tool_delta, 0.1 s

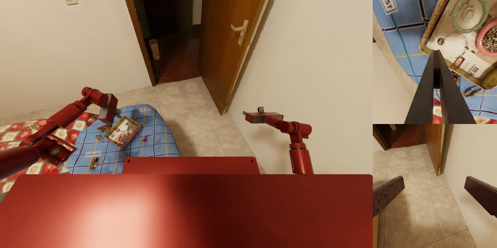R 408 671 494, 0 66 75, 100 0 0, 94. L -476 703 496, -5 97 22, -2 22 -98, 0. Base. Camera 812, -2 85 53, 100 2 0

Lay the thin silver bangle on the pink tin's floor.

R500500500500500500500 B500500500
